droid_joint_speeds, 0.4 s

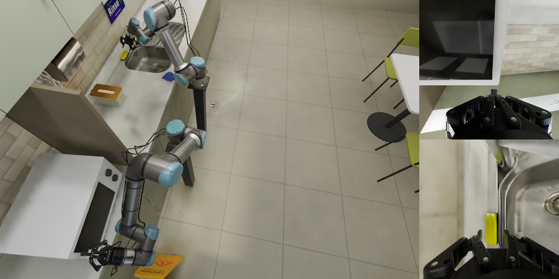R joints 59 -59 103 -162 -73 -118, 714 -497 82, 53 1 -85, -85 -1 -53, 58. L joints 171 -37 83 -114 -218 117, 191 1049 261, 81 11 57, -14 99 1, 1. Camera -353 928 1293, 10 -47 -87, -98 -21 0

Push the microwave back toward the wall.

[0.00, 0.00, 0.00, 0.00, 0.00, 0.00, 0.34, -0.02, 0.01, -0.02, 0.03, -0.01, 0.04, 1.00]
